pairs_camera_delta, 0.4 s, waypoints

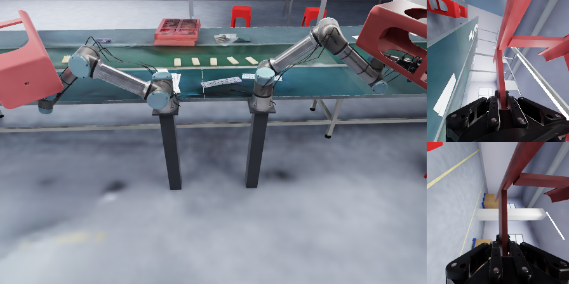R 1118 -342 1461, 61 51 -60, 1 -76 -65, 18. L -1140 -456 1662, -74 -61 28, 17 -57 -80, 19. Camera 1745, 0 -77 -64

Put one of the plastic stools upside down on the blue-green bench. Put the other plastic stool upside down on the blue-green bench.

R: position x=+2 y=-151 z=+10 rotation rx=-19.4 ry=+11.4 rz=-6.6 grip=-18 | L: position x=+33 y=-140 z=+26 rotation rx=+18.5 ry=+7.4 rz=+19.7 grip=-19
